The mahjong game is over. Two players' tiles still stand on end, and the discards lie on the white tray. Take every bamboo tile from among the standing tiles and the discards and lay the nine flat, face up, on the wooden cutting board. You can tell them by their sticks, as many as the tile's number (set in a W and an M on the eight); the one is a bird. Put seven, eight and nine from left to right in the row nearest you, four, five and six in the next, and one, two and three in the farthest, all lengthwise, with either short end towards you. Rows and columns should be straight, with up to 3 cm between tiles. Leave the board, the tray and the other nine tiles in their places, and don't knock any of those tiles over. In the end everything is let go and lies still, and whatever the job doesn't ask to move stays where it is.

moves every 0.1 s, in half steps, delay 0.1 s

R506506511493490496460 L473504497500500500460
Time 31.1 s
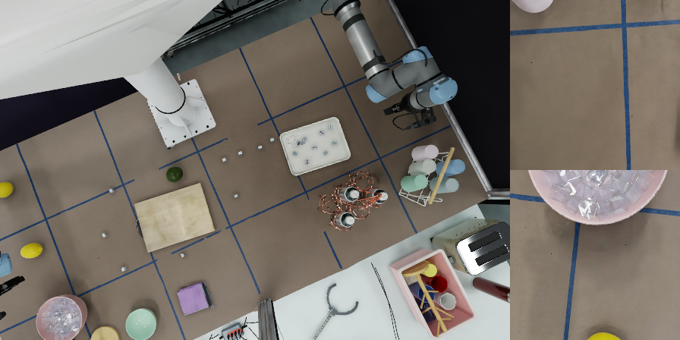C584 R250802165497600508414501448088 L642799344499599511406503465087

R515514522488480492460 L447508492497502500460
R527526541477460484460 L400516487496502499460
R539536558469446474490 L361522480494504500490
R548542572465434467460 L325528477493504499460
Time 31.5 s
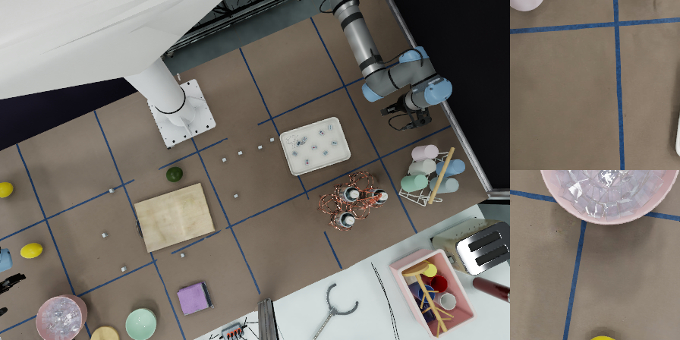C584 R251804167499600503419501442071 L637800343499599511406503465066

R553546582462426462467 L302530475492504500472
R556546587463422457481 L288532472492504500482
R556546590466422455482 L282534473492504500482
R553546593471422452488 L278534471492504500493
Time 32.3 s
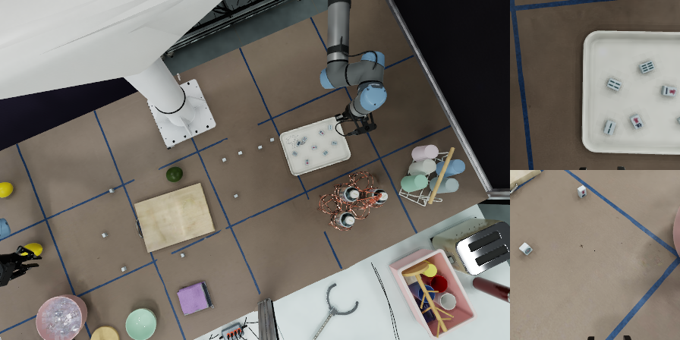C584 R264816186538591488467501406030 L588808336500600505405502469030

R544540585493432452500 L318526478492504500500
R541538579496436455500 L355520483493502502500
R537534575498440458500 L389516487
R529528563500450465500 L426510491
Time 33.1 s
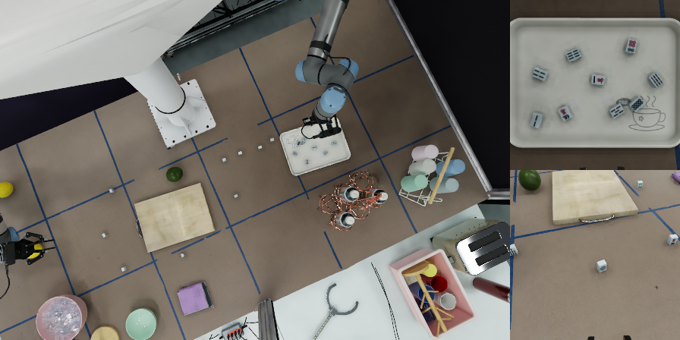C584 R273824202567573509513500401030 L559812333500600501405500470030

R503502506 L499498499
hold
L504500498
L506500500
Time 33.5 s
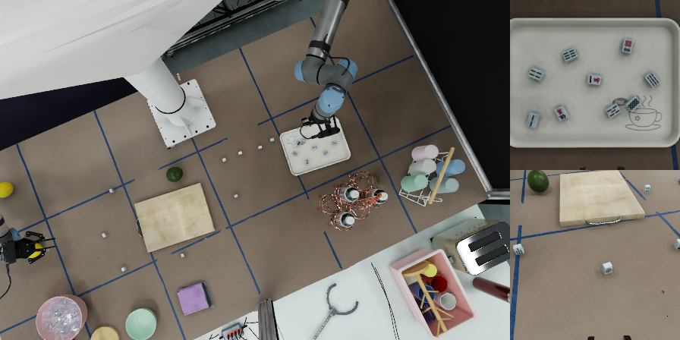C584 R273824203568572511516500401030 L558812332500600500404500470030

L504500501
L504500501
L504502501
hold
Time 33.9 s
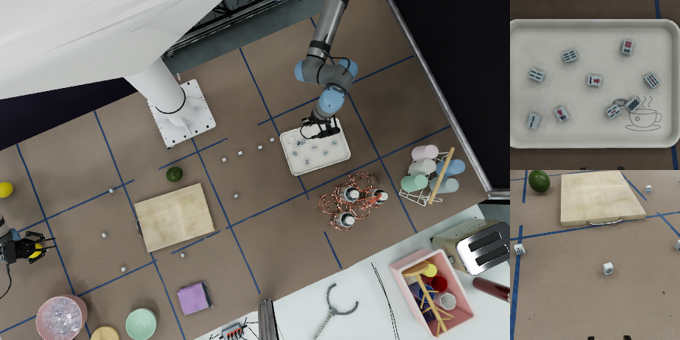C584 R273824203568572511516500401030 L558812332500600500404500471030

hold
hold
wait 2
R515506522500498500500 L472506504494500497500
R528510543500494500500 L445514506487498496500
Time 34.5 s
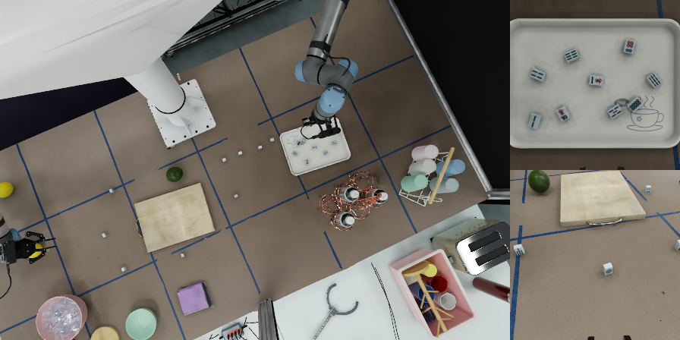C584 R273824203568572511516500401030 L559812332500600500405500470030

R557520580501488499500 L393528510477496492500
R579526612501484499500 L352538513468496490500
R600534639501478499500 L317546515460494487500
R612536659501474499500 L290552518454492488500
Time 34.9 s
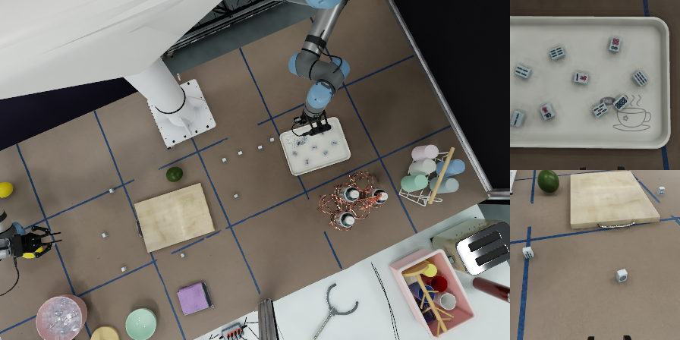C584 R279826211568572514520500402030 L549816334504600493405501469030

R620540671501472499500 L274554520450492486500
R624540678501472499500 L267554521450490486500
R624542678501472499500 L263554523448492485500
R624542678500472497500 L259554524448492485500
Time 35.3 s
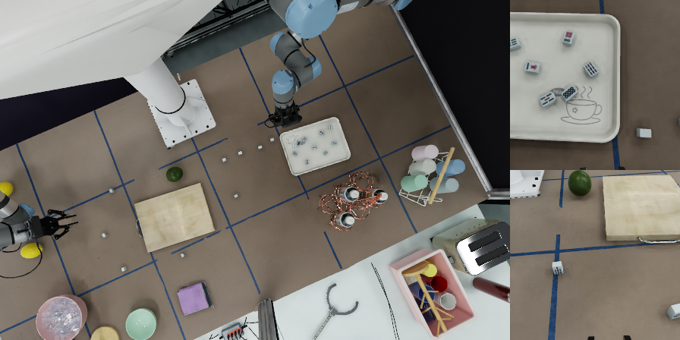C584 R293831230566572522531500405030 L524823336512596474406502466030

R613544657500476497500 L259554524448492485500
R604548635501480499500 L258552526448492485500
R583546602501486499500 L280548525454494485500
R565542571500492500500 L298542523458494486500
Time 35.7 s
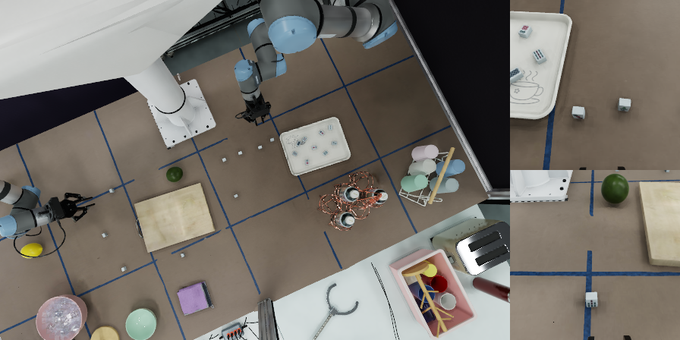C584 R308837249564571529541500409030 L496831338520587456408502462030

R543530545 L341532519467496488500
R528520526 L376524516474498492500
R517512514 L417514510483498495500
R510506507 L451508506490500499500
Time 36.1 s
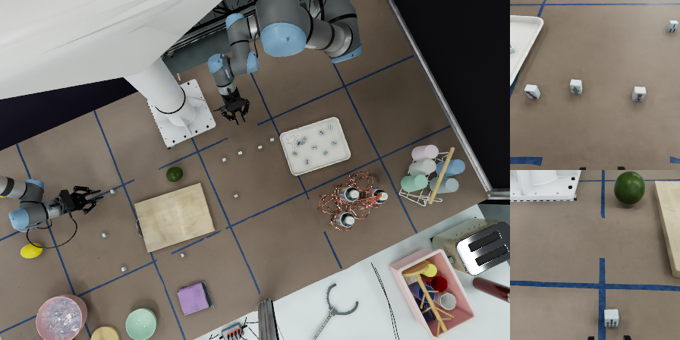C584 R313841256563571530543500410030 L476835340526579444409501459030

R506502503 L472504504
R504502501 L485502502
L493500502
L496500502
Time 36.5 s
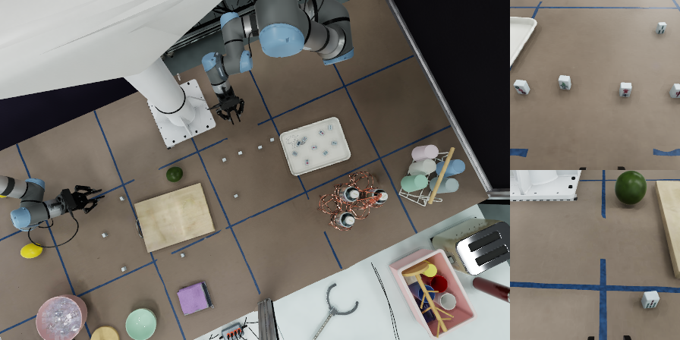C584 R314841257563571530543500410030 L472836341526577442409500459030

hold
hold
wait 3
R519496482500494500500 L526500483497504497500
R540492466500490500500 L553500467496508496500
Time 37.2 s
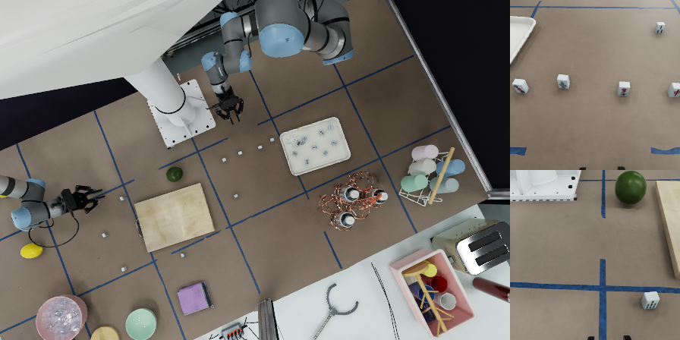C584 R315841256563571531543500410030 L471836341526577441409499460030

R570498448500484500500 L600500437491514495500
R595504436500480500500 L638500410487520493500
R596522453500482500500 L650508397487522493500
R590536474500486500500 L650514391487522493500
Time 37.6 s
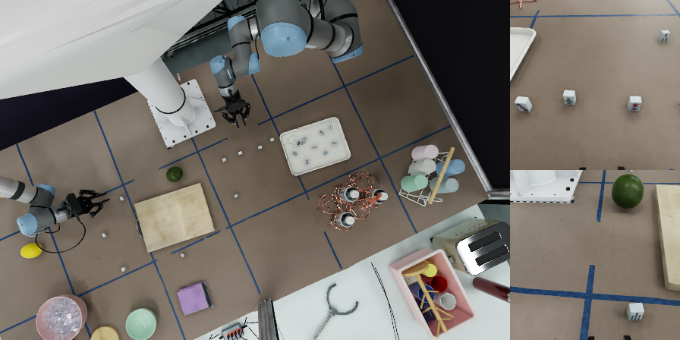C584 R322841252562571534548500413030 L481836335524575438407500464030

R572540493500492500500 L620522406490516496500
R557540506 L589528422493512496500
R537532510 L557524447496508499500
R523522508 L534518466
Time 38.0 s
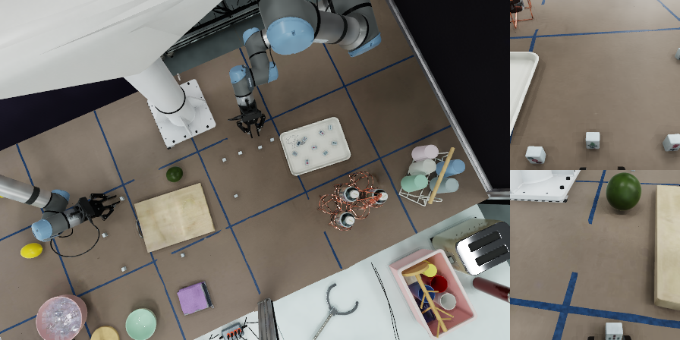C584 R331845250560571537552500415030 L495839323520571433404500471030

R512514505 L519510482
R506506503 L511506491
R501502501501500501470 L507502496
R500500500501500501470 L504502498
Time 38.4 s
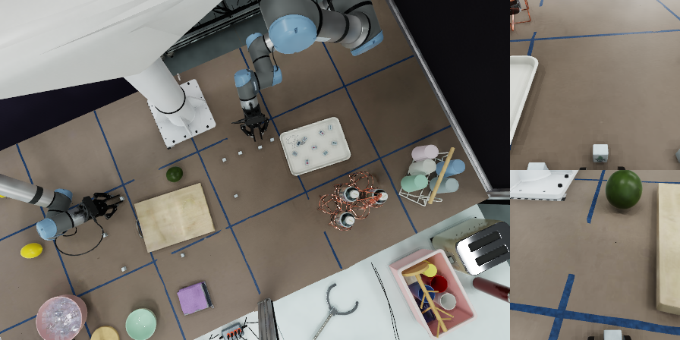C584 R333847250560571537553500415030 L498840320519571432404500473030

R500500500500500500470
hold
R499500499500500500480
R499500499500500500485
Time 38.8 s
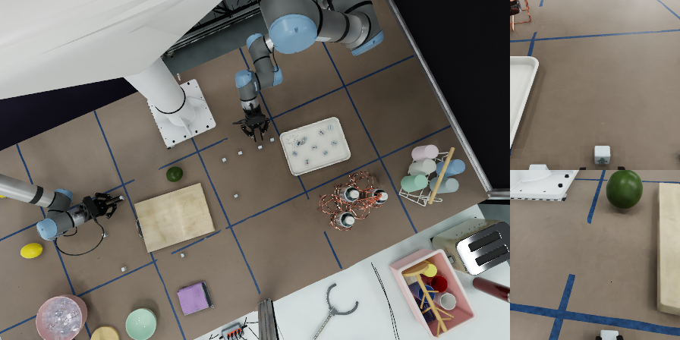C584 R333847250560571537553500415016 L499841320519571432404500473030

R499500499500500500485
R499500499500500500485
hold
hold
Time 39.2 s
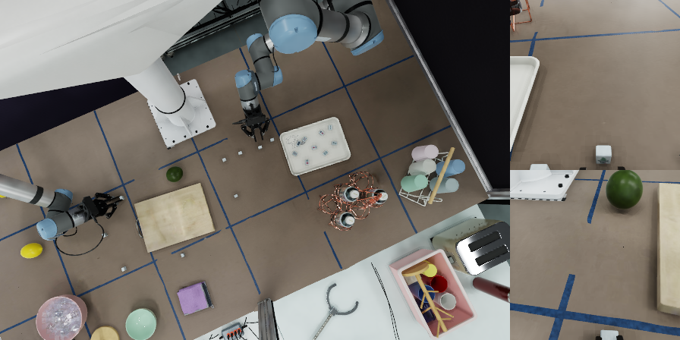C584 R333847250560571537553500415016 L499841320519571432404500473030

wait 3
R500470500 L504514484
R503440500499502501490 L509530467
R528414499493516513490 L511542456
R552398497488530524490 L514550450
R582414494482548540490 L510540460
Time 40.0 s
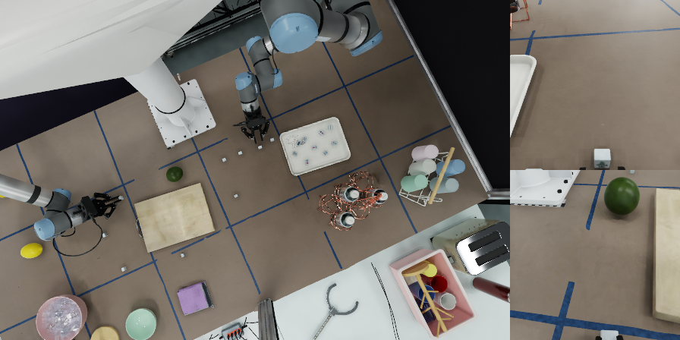C584 R334842250560572536551500414016 L499843317519571432404500473030

R606436492478562553490 L507528471
R617460494480568560490 L505516483
R623476494483572566490 L503508491
R622486496487572567490 L501504496500498500470
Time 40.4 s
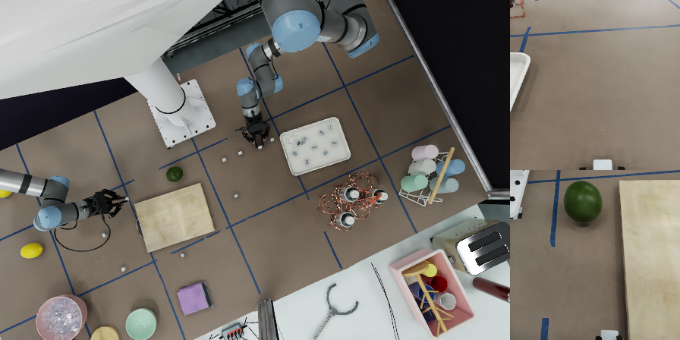C584 R347834249550585517530501404016 L500847314519571432404500473030

R620492497491572568490 L501500499500498500470
R623494497497572568490 L500498500500498500470
R624494498501572569490
R634494499508578573490 L501498501500500500483
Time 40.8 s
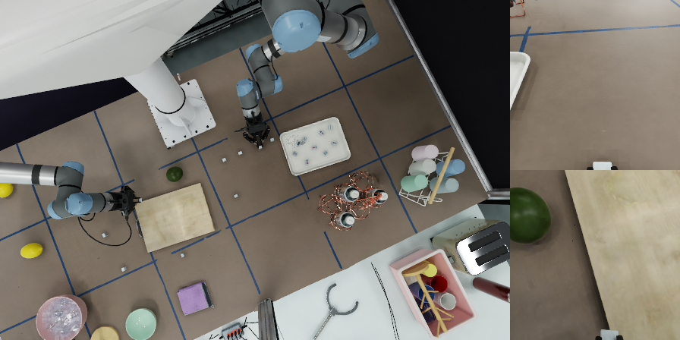C584 R362834248527596501499502400016 L500847313519571432404500472016

R644494500514582576490 L500498503500500500485
R657492501524590580490 L499498501500500500485
R666492501533596582490 L499498501500500500485
R674490503544598582490
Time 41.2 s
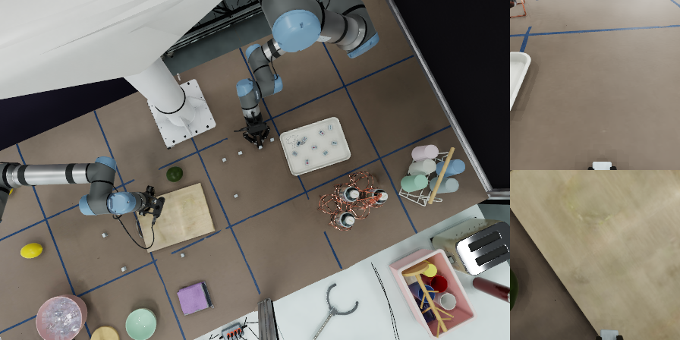C584 R379835248496600503466502406016 L500847313520571432404500472015

R681488505552602579490
R684488505559600571490
R686490506565600563490
R663504504560586550490
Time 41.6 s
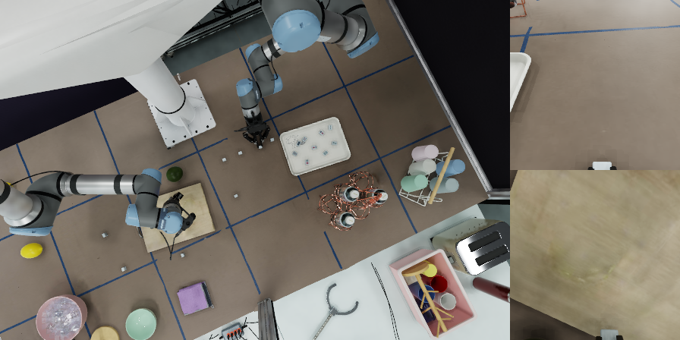C584 R399836248470590530431501428016 L500847313520571432404500472015

R642520503554574539490
R602534499539552525490
R566546499526534516490
R540536499514520508490
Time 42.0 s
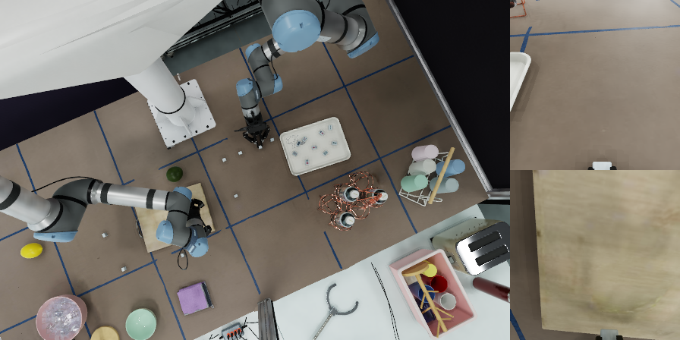C584 R416838249469574559412500453016 L500847313520571432404500472015

R521526498507510504490
R510514498504506501490
R506506500
R503502500
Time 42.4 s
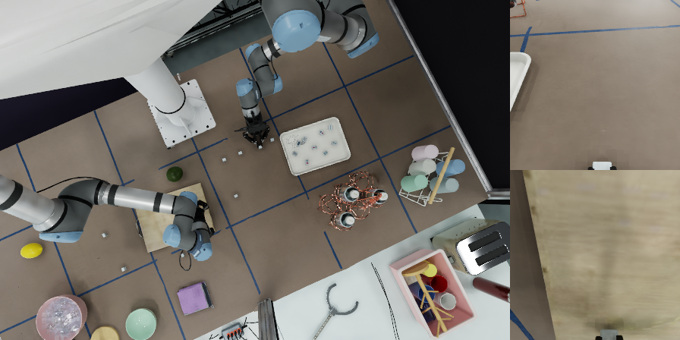C584 R420842249471571564409500459016 L500847313520571432404500472015

hold
hold
hold
hold
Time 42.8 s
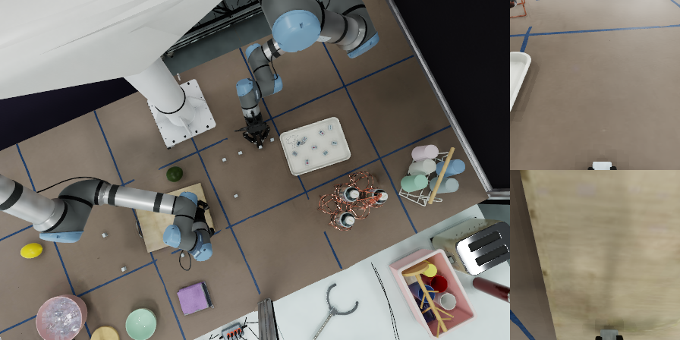C584 R420842249471570565409500460016 L500847313520571432404500472015

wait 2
R500500500
R501502499
R501504499
R501506499
R500508500
R500508500
R499510501
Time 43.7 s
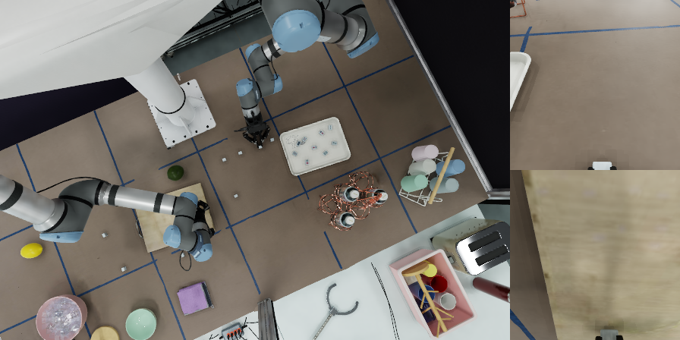C584 R420842249472570565409500460016 L500847313520571432404500472015

R499510501
R499510501
R500510503
R499512504
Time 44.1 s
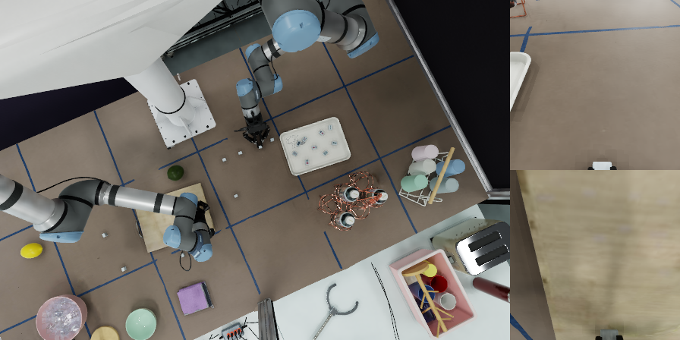C584 R420843248472571565408500460016 L500847313520571432404500472015

R500500500
R500500500
R497498500
R497496500
R497496500
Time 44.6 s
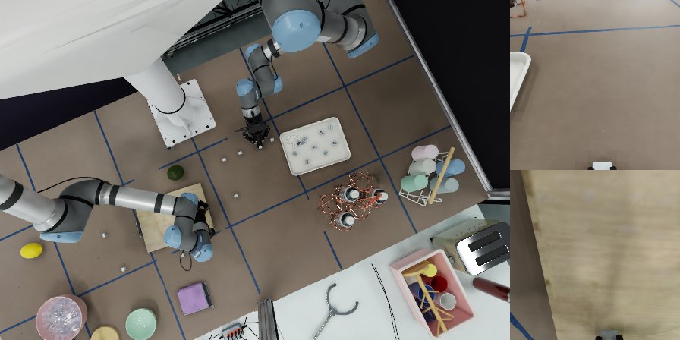C584 R421843248472570565408500460016 L500847313520571432404500472015

hold
hold
hold
hold
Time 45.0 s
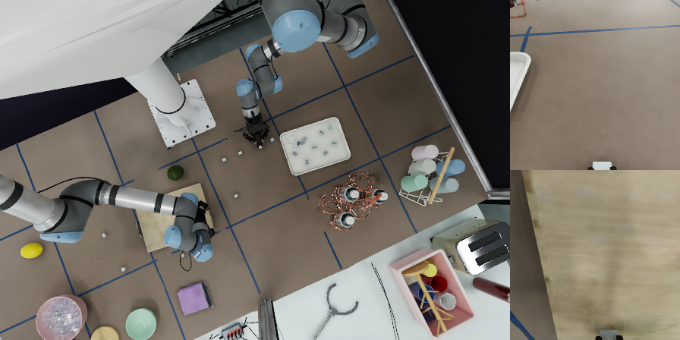C584 R420843248471570565409500460016 L500847313520571432404500472015

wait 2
R500500500500500500514 L499470499
R500500500500500500513 L499438499500504500490
R501476493499498499513 L482412478511524502490
R502450483497498497513 L465396459521544503490
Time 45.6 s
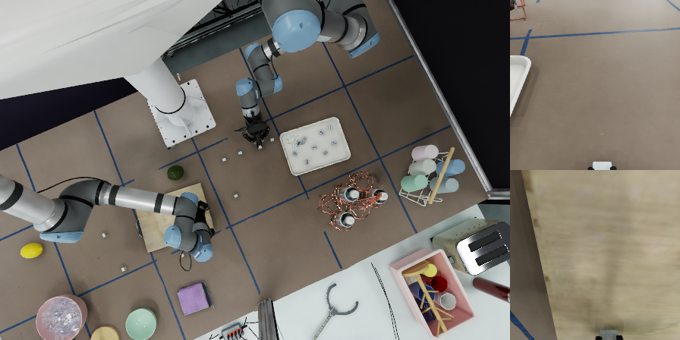C584 R420842248471570565409500459016 L500844313519571432404500473015

R494438454483480489511 L440412433538570503490
R485432428470464483500 L420432412548592501490
R469450398454444471500 L404456397555608497490
R459468377442428460500 L394470388559620492490
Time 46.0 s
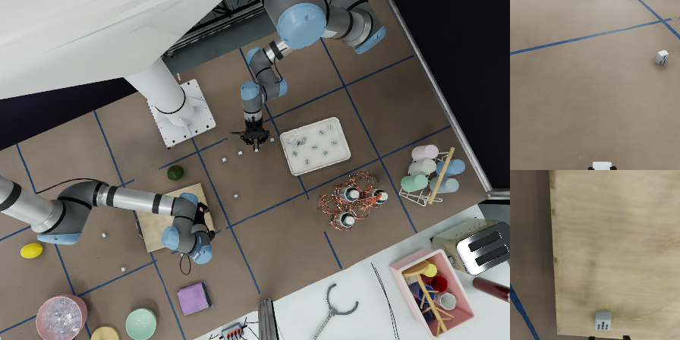C584 R420836244470575559412501453029 L494835306503580441400502497015

R454486362437418447500 L391480382560624485490
R452496355435412437500 L394488382560628477490
R452500352439410430500 L396490379557628468490
R454502353445408424500 L398492378554626463490
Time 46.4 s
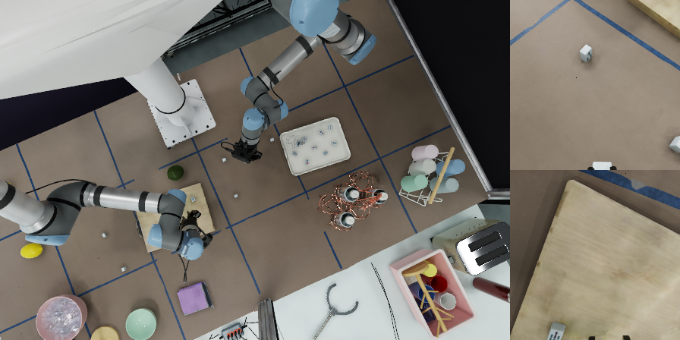C584 R414834228473592528432502427029 L481833293485593467411503546015

R454502356453408418500 L398492378548626454490
R454502359460408417500 L399494376542626449490
R454500367470412415500 L399494376533626444490
R454498373479414417500 L399494376526626440490
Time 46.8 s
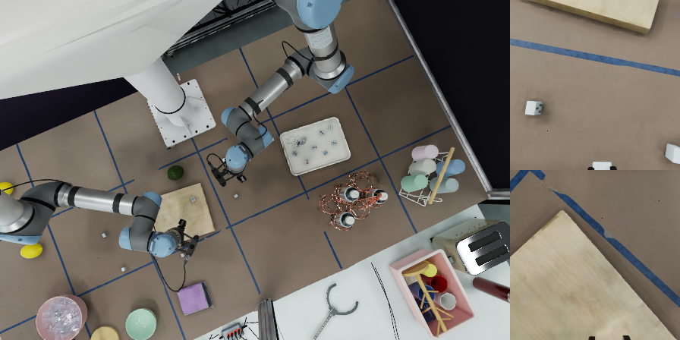C584 R409835210499600503465503406029 L469833278493599493448503585015

R456498383486418421500 L401494375517626437490
R453502388493422425500 L396494376510626433490
R455502398499426428500 L396496376500626432490
R457504405503430432500 L396496374492626432490
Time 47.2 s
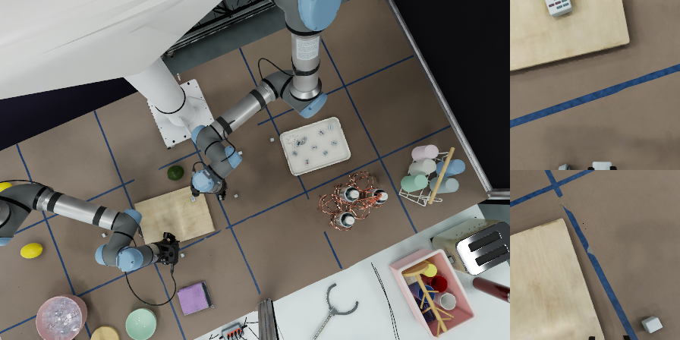C584 R405835195532595502500502400029 L457833262517598498499503600015

R464510418508438439500 L395496372482626434490
R473514429511444447500 L393498371474626437490
R487524452510456460500 L391502371465624443490
R499530472507468471500 L391504374458622448490
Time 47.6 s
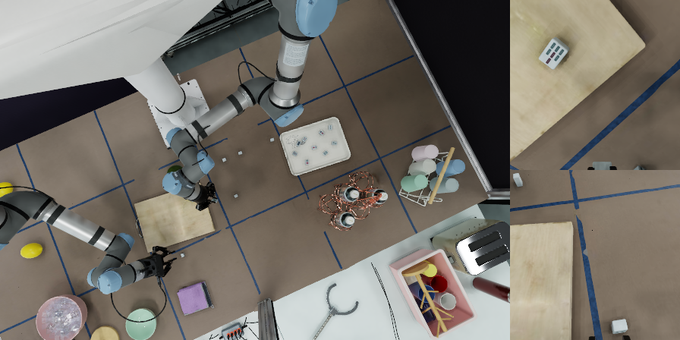C584 R401837184554583516527501404029 L446833247537590476550502586015

R504524487505480483500 L401518389459608456490
R504516496504488490500 L414530404461594466490
R504510498501494496500 L438544434469566477490
R503504500 L460554458481544485490
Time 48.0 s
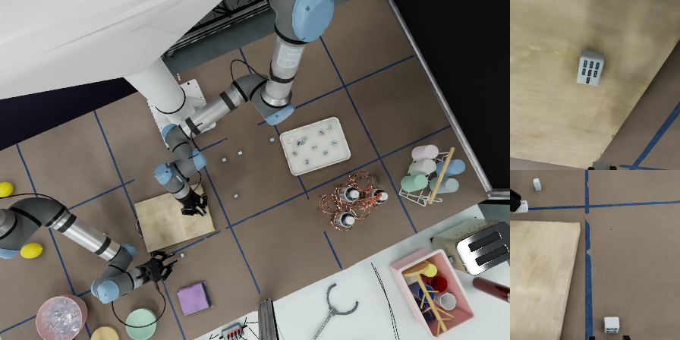C584 R401840182559577524537500407029 L434835232534576445584501554015

L481546479488524492490
L490534490494512495490
L494520497497506497490
L494510500
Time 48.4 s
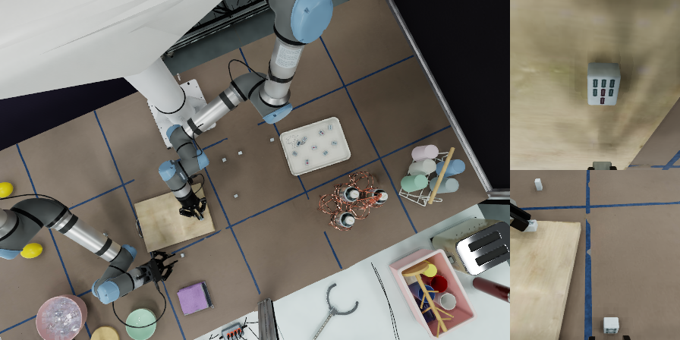C584 R402840182559577524538500407029 L430840228529571436591500542015

L494504500
L496502502
L496502502
hold
